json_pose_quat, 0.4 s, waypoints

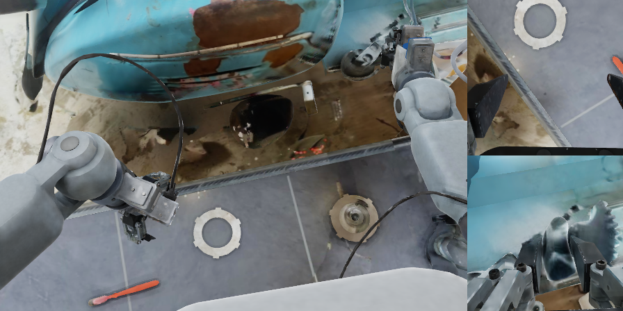R 666 -428 132, 78 -19 -59, -18 -98 8, 28. L 328 130 185, -9 -27 -96, -85 53 -7, 89. Camera 100 29 1191, 31 -5 -95, -15 -99 0
{"right": {"position": [0.666, -0.428, 0.132], "rotation": [0.076, 0.889, -0.064, 0.446], "gripper": 0.028}, "left": {"position": [0.328, 0.130, 0.185], "rotation": [0.105, 0.477, -0.867, 0.098], "gripper": 0.089}}

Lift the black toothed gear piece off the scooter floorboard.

{"right": {"position": [0.662, -0.427, 0.143], "rotation": [0.075, 0.894, -0.061, 0.438], "gripper": 0.000}, "left": {"position": [0.328, 0.130, 0.184], "rotation": [0.104, 0.477, -0.867, 0.098], "gripper": 0.090}}
